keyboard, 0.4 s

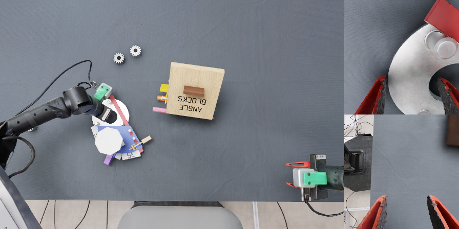R 314 732 -77, -56 83 0, 1 0 100, 40. L -278 977 127, 1 100 2, 87 0 -50, 53. Camera 995, -1 99 11, 100 1 0

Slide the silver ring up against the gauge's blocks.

L> d1 r18 x1
